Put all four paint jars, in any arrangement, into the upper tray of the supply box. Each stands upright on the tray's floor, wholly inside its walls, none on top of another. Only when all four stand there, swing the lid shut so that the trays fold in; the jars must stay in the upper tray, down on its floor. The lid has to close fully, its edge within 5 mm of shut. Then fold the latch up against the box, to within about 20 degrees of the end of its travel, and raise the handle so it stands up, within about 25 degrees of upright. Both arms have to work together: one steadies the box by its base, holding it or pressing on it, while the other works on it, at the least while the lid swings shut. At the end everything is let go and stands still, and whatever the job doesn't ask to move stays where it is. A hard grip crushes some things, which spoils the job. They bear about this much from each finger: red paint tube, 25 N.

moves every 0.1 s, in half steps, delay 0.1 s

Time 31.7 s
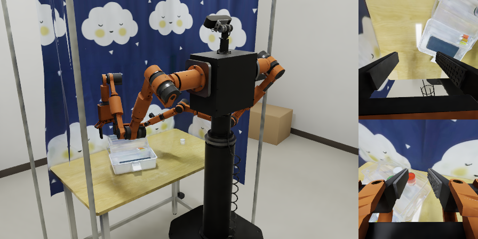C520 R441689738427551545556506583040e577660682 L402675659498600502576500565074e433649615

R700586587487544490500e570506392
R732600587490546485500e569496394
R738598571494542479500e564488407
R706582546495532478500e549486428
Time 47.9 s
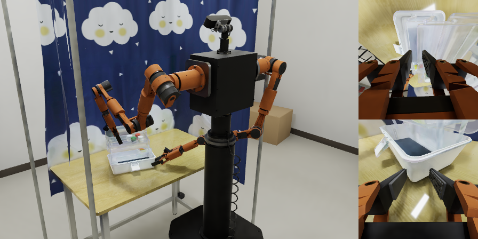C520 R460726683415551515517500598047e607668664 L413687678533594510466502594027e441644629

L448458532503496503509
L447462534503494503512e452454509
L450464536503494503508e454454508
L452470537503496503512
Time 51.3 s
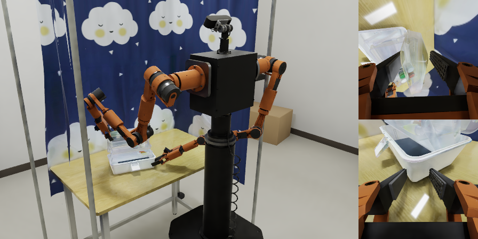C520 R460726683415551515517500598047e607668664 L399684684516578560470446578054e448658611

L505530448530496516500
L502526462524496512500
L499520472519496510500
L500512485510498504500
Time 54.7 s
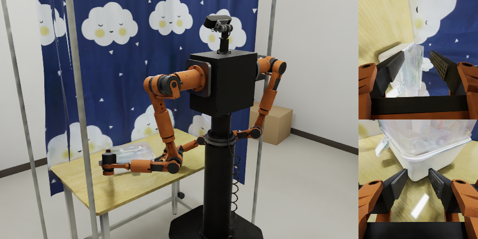C520 R460726683415551515518501598043e607668664 L403703656482526595494403525054e494672574

L593540501488544524500
L590544502488546524500e476500451
L580544504488546524500e464500460
L571548506491546525500
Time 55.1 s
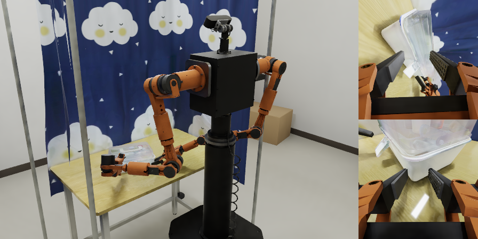C520 R460726683415551515518501598043e607668664 L423712656508534594523408531054e490671565

L558548498493548525500
L548546491492550523500
L534526521495528513500
L523508551
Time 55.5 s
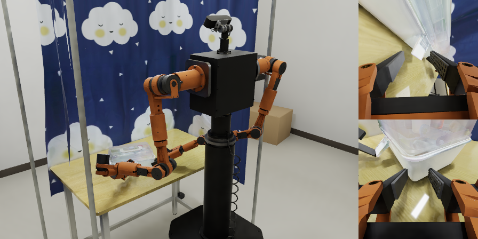C520 R460726683415551515518501598043e607668664 L435722656532543584548416524054e480672561

L517498541
L510494520
L509480501
L506468489
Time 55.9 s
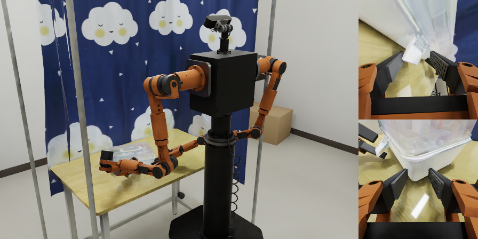C520 R460726683415551515518501598043e607668664 L438721663533543584549416523054e481672565

L501462493499500498500
L500460500496498495500
L497464508492498490500
L495470513490500485500
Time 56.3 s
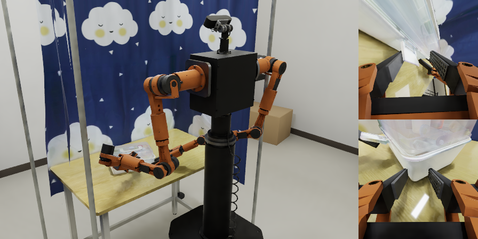C520 R460726683415551515518501598043e607668664 L439712663534544583546415526054e481672564

L493474516488498481500
L492476516486498482500e473500535
L492482516488500486500e473500535
L490484519491498489500
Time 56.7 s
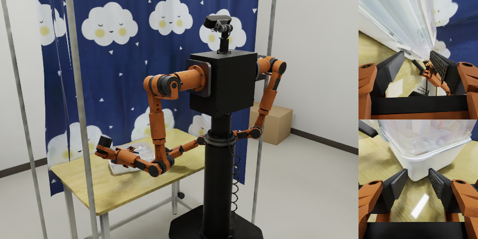C520 R460726683415551515518501598043e607668664 L438707666539547579533412535054e475672569

L494492511495498493500
L497498503
L501490491503510507500
L502484480507520517500
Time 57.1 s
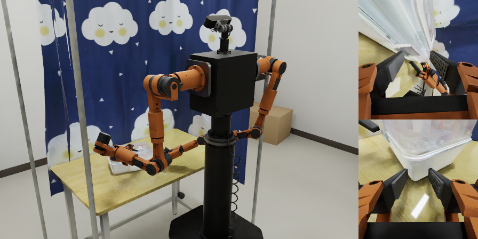C520 R460726683415551515518501598043e607668664 L437705667541548578530413538054e472672572

L497482482509534527495
L494482485511542537495
L492482486511544539492
L492482486511544537492
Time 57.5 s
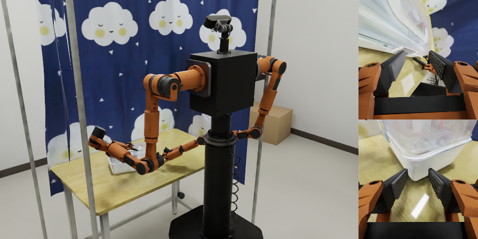C520 R460726683415551515518501598043e607668664 L436701664550552569558420519049e461670569

L490482497512544536492
L490484508514544535500
L489484511514544535500
L489484511514544535500
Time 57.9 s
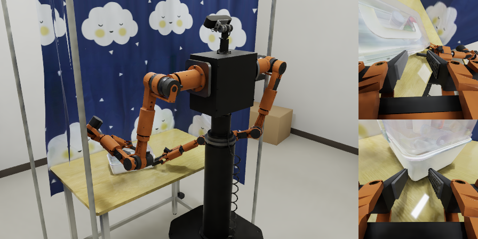C520 R460726683415551515518501598043e607668664 L435698664556560557579440487041e447666571

L488490518514544535500e453480534
L488496522515544533500e458480539
L489496526515544531500
L489498526515544533500
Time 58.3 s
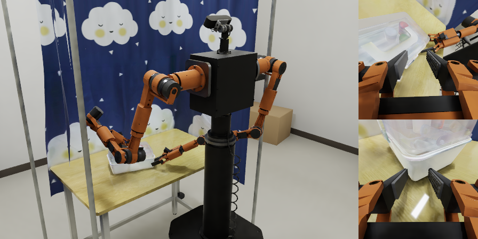C520 R460726683415551515518501598043e607668664 L433696668556569545581465453041e437661578

L486504525515544533500
L486510525512544530500
L487510527512544530500
L488510529513544531500
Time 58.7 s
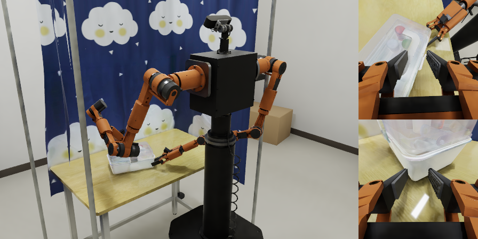C520 R460726683415551515518501598043e607668664 L430697673553578534564490424041e428656585

L492506516507524517500
L497500503
hold
hold
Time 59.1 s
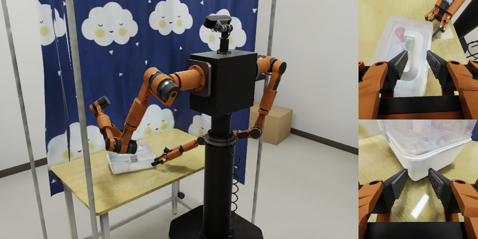C520 R460726683415551515518501598043e607668664 L429698676549582530552500415041e425653589

hold
L494510500
L488520503501498502500
L494516502
L500510500
L500504500500500500495
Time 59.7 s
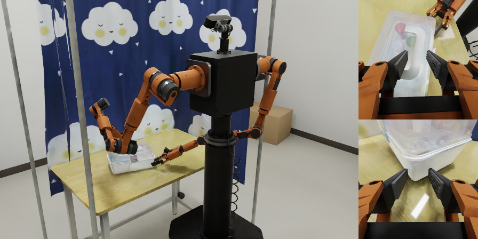C520 R460726683415551515518501598043e607668664 L428701677548582531553501415041e425653588

L500502500500500500495
L500500500500500500491
L500500500500500500491
L500500500500500500491
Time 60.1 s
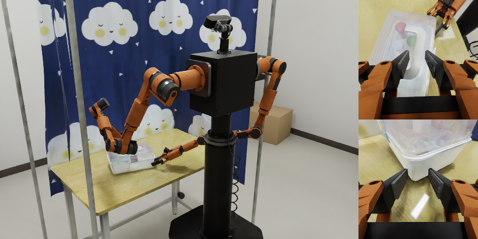C520 R460726683415551515518501598042e607668664 L427701677548582531553501415032e426653588

L500500500500500500491
L500502500498500501491
L500502500500500500491
L497500499500500500491
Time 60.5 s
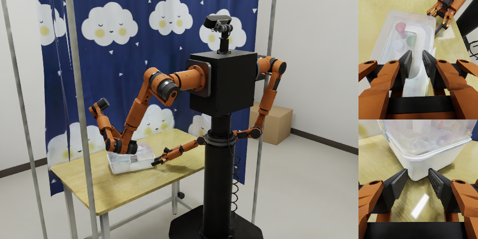C520 R460726683415551515518501598042e607668664 L427701677548582531553501415023e425653588

L500500500500500500495
L500502500500500500495
L498500501493500499495
L498496501488500496505
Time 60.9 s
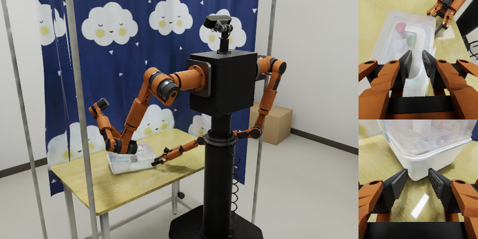C520 R460726683415551515518501598042e607668664 L427701677549582530553500415022e425653589

L498494501483498494500
L499492503477498492500
L497490503475498491500
L497488503475498491500
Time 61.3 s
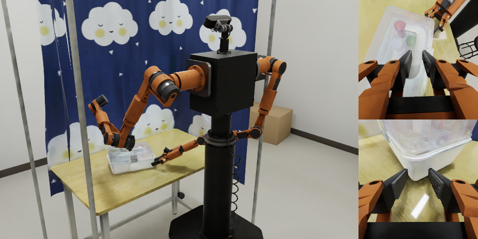C520 R460726683415551515518501598042e607668664 L427700677553583519552485416022e421648598

L498488505475498491500
L499488507475498491500
L499488507477500492500
L498490505480500493500
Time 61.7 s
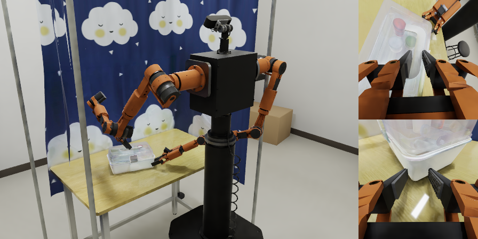C520 R460726683415551515518501598042e607668664 L427698678559581503551466421022e418639610

L498494505490500496525
L499496503497500499525
L500498500500500500518
hold
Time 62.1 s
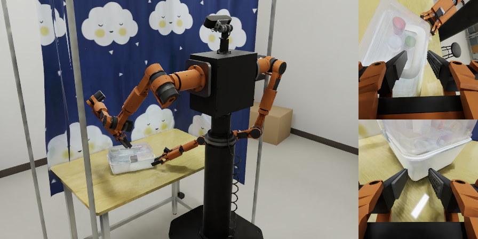C520 R460726683415551515518501598042e607668664 L427698678561579497550459424044e417635615

hold
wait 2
L499502498519506505500
L498502494539512510500
L500508494549514515500
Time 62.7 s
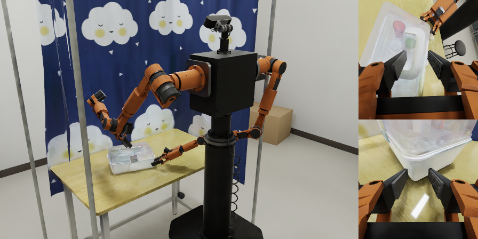C520 R460726683415551515518501598042e607668664 L427697678558581503548469418045e418638610

L503512497555516519500
L504512498551516518500
L503512501546516518500
L499506507529508512500
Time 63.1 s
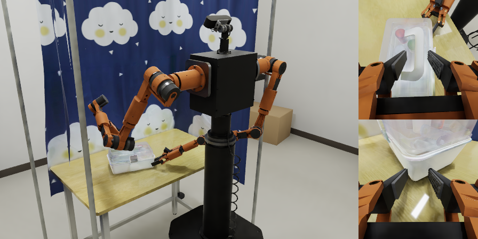C520 R460726683415551515518501598042e607668664 L427699678550582530538510408045e422650591

L496502510510500504500
L495498513
L496496512
L497486510
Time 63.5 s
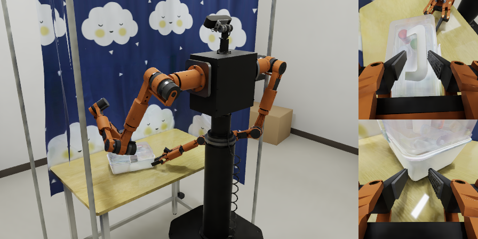C520 R460726683415551515518501598042e607668664 L426699680547580536536520409045e424653587

L497478508
L496474510
L496474512
L494474517
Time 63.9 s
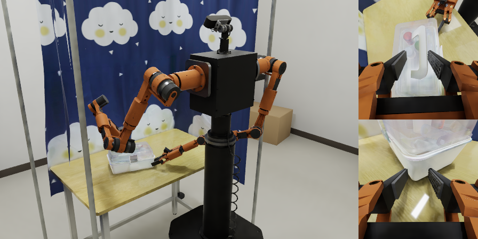C520 R460726683415551515518501598042e607668664 L425695682547581537536521409046e423651589

L493474520
L491480525499500498500
L488486529497500497500
L489494531490500497500
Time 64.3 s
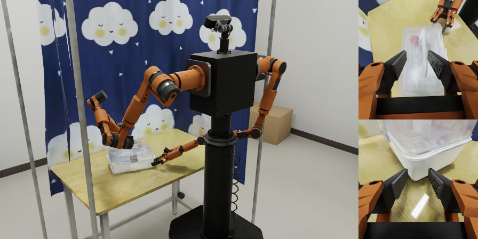C520 R460726683415551515518501598042e607668664 L423690687547580536536520409046e421648595

L491500530485500495500e490468560
L493500520488500496500
L497498510492500497500
L500490496
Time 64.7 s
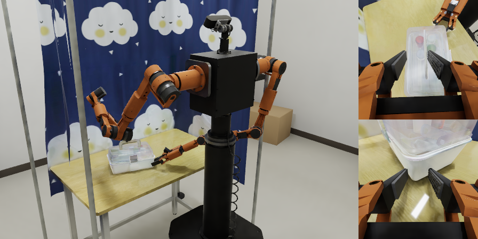C520 R460726683415551515518501598042e607668664 L422690692550582529537510408046e418642604

L501482487
L496460484
L488440486
L481436497
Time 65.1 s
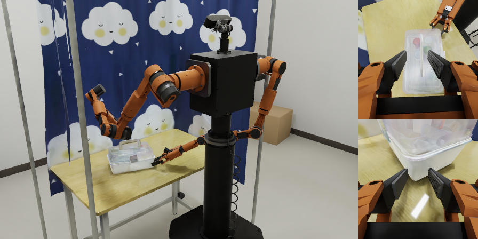C520 R460726683415551515518501598042e607668664 L422684689551582527536509407046e417640605

L478438505
L487464505
L496492502
hold
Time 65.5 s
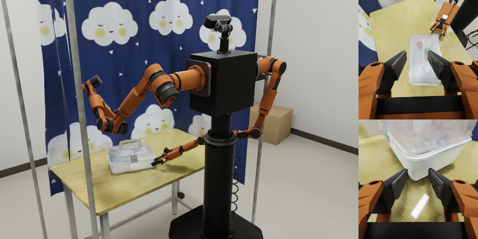C520 R460726683415551515518501598042e607668664 L418674690550582528536510407046e413635607

hold
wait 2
R502500499500500500515
R504500498500500500515
R520496496500500500511
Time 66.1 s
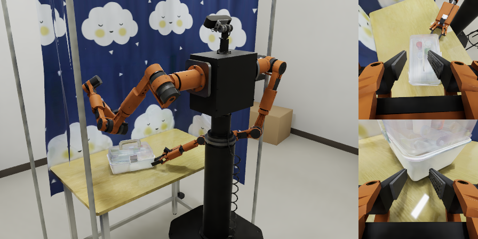C520 R460726683415551515518501598049e608668664 L418674690550582528536510407046e413635607

R538492493
R551482492
R556470490
R534482493
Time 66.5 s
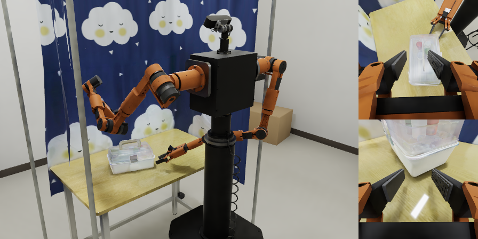C520 R468721683415550516518500598055e615668662 L418674690550582528536509407046e413635607

R509498496e509504507
Re502504510
hold
hold
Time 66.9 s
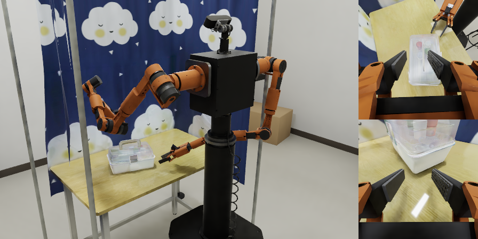C520 R471720681415550515518501598055e619668661 L418674690550582528536509407046e413635607

hold
hold
hold
hold
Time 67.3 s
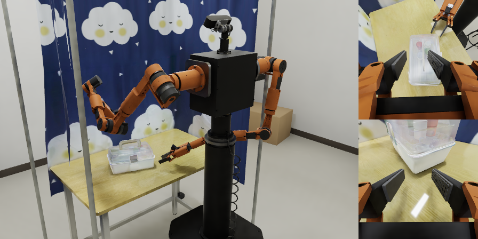C520 R471720681415550515518500598055e619668661 L418674690550582528536509407046e413635607

hold
hold
hold
hold
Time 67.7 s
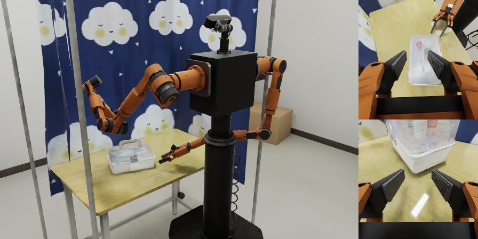C520 R471720681415550515518500598055e619668661 L418674690550582528536509407046e413635607

hold
hold
hold
hold
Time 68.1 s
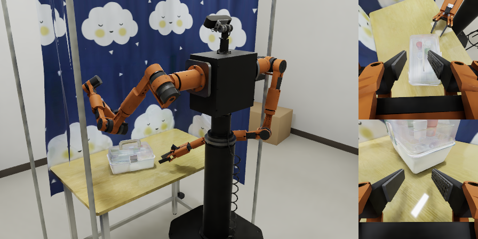C520 R471720681415550515518500598055e619668661 L418674690550582528536509407046e413635607

done
